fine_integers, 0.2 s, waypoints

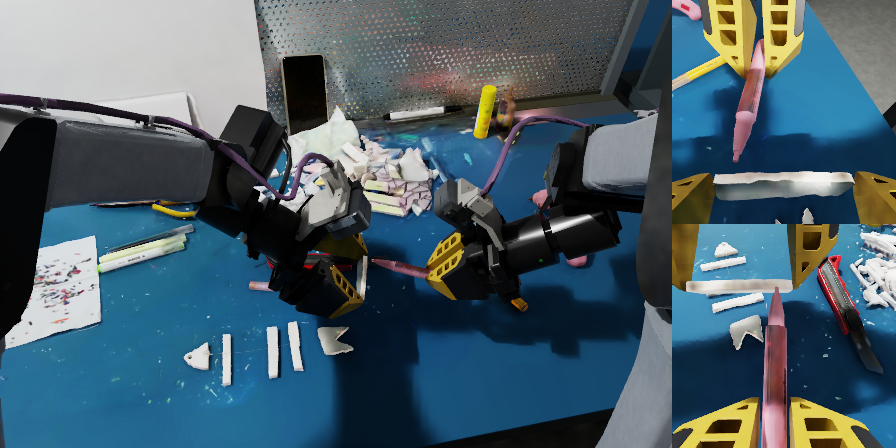R 318 -172 106, 17 82 -55, 97 -23 -3, 11. L 315 -78 114, -17 -82 -55, -98 17 4, 68. Camera -90 -30 579, 72 -5 -69, -7 -100 0
31844,-17207,10582,-18395,-14347,-9574,1069,31535,-7794,11354,14699,-17075,7455,6751

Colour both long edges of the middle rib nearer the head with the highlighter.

32093,-16628,9750,-18356,-14236,-10017,0,31644,-7874,11556,14643,-17055,7508,6317
